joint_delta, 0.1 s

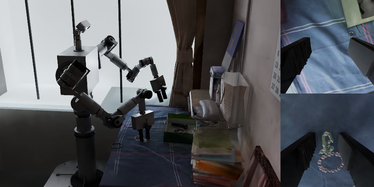R joints 143 -97 -105 -71 15 112 89, 367 -137 25, 9 -9 -99, -72 -69 -1, 39. L joints 43 76 -58 -101 -36 100 -44, 465 250 143, 32 -13 -94, -35 -94 1, 64. Camera 512 -1773 921, -10 93 -34, 99 11 0

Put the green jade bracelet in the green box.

R501506482508513490509499 L500500500500500500500501
